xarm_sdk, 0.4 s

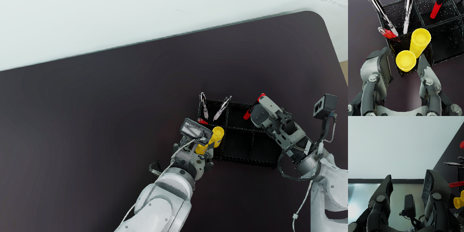R 483 -193 250, 90 43 0, 0 0 -100, 48. L 457 -62 111, 62 -52 -58, -64 -77 0, 40. Camera 234 58 1164, 28 -6 -96, -21 -98 0
right.set_servo_cartesian([482.6, -192.9, 250.3, -90.0, 0.2, -64.6])
right.set_gripper_position(339)
left.set_servo_cartesian([456.9, -61.5, 111.2, 180.0, -54.4, -39.7])
left.set_gripper_position(283)

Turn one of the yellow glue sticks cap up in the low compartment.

right.set_servo_cartesian([482.7, -193.2, 250.2, -90.0, 0.2, -64.7])
right.set_gripper_position(449)
left.set_servo_cartesian([456.6, -63.3, 111.3, 180.0, -54.4, -39.7])
left.set_gripper_position(0)
